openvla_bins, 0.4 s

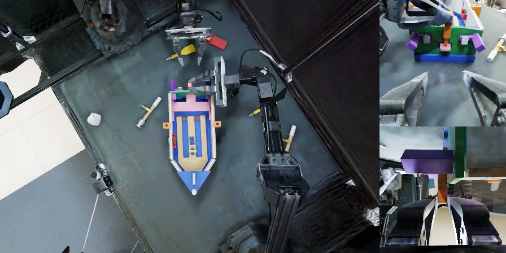R 8 -132 763, -94 7 33, 3 99 -12, 13. L 2 -220 816, 6 98 19, -100 7 -5, 46. Camera 863, 0 -9 -100

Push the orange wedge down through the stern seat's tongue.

129 130 135 128 128 128 0 128 128 128 128 128 128 180
